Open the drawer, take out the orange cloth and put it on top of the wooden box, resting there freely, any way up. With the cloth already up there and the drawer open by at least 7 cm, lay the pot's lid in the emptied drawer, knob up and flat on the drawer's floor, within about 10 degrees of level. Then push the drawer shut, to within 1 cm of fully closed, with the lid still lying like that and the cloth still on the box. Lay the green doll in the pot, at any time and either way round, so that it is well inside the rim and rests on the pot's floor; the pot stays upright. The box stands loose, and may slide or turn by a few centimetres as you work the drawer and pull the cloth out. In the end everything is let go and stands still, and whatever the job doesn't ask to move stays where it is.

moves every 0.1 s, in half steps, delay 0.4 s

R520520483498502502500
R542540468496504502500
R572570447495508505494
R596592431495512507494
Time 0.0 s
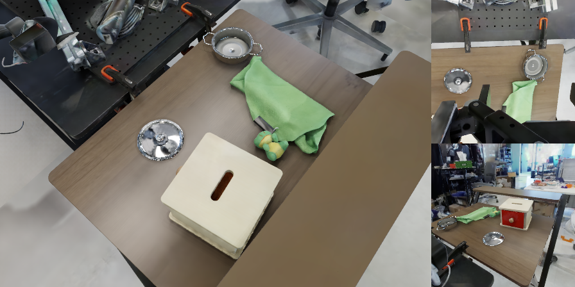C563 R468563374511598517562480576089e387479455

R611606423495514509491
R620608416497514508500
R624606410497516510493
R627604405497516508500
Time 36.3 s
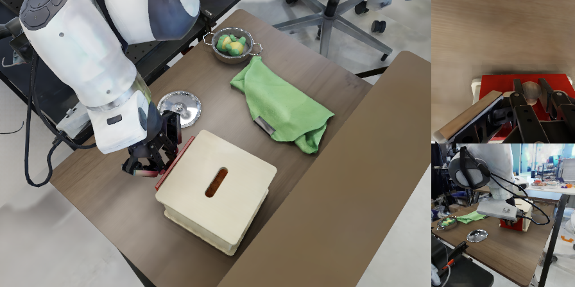C563 R480646311530594483551499586024e427500384

R486502518
R501504508
R505504505
R504504501
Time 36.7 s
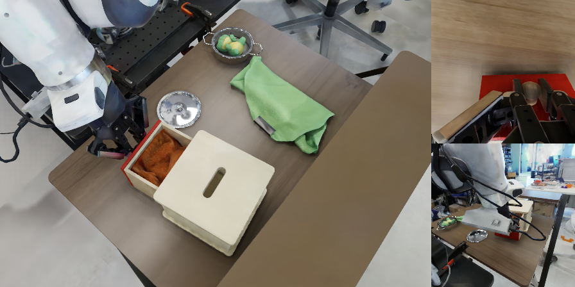C563 R465646319529594483551499586024e416497385

R504504500
R504504500
R502504498
R502504498
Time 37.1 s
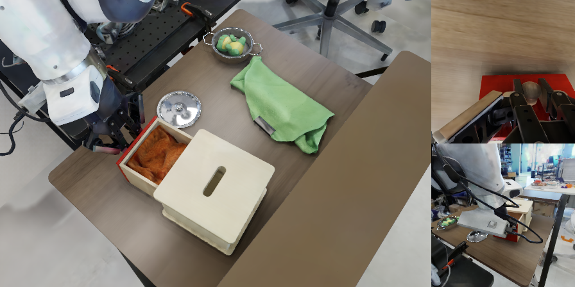C563 R464646321529594483552500586024e415496386

R502504498
R502504498
R502504498
R502504498
R502502498
R502502498
R502502498
R502502498
R502502498
R502502498
R502502498
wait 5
R485504508
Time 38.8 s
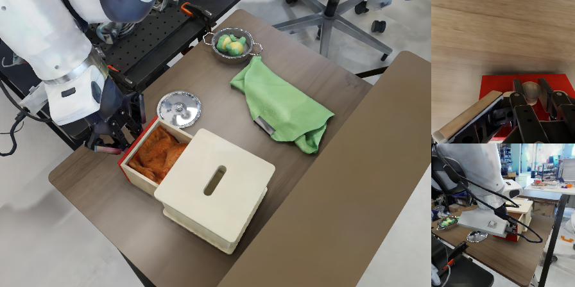C563 R465646320529594483551500586024e415496386

R472504518
R472504518
R474502515
R479502513
R483502512
R485502510
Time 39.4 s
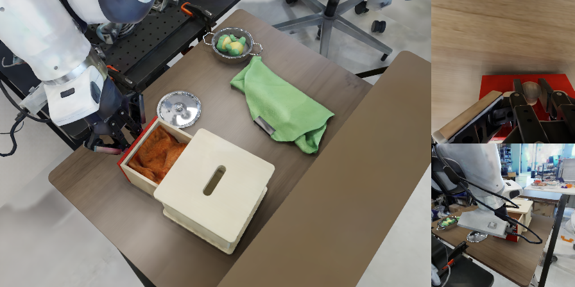C563 R464646321530594483551500586024e414497385

R485502510
R487502510
R487500510
R491500507
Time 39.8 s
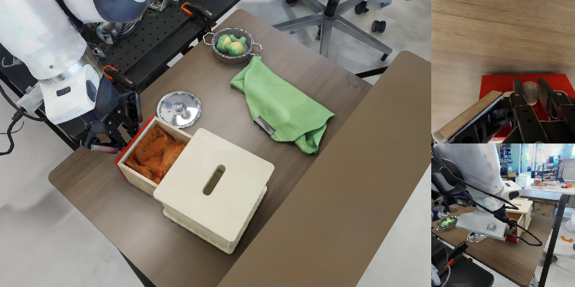C563 R463646321530594483551500586024e412497385

R495498505
R497498504
R498496502
R498496502
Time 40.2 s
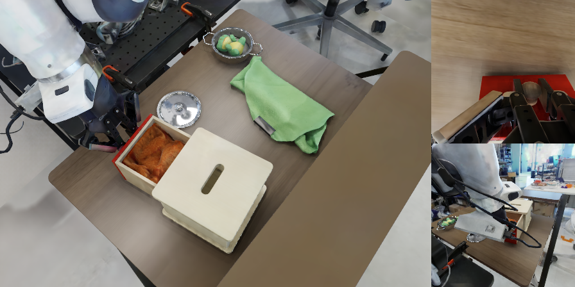C563 R462647322530594483551500586024e412497385

R498496502
R498496502
R498496502
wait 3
R502498498
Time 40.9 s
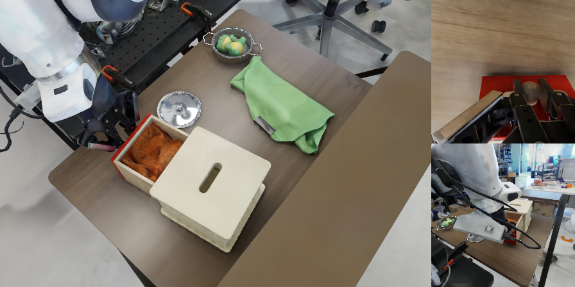C563 R461647322529594483551500586024e412496385

R504498498
R504498498
R504498498500500500522
R504498498500500500522
